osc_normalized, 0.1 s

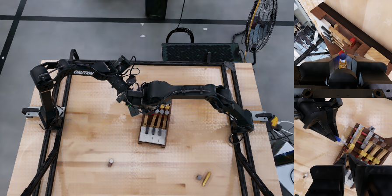R 50 2 136, 24 10 -96, 37 -93 0, 5. L 88 58 99, -55 -68 -49, 73 -10 -68, 11. Camera -321 20 1040, 42 -1 -91, 1 -100 2

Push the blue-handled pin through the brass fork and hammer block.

[0.002, 0.000, 0.003, 0.000, 0.000, 0.000, 1.00, 0.000, 0.000, 0.000, 0.000, 0.000, 0.000, 1.00]
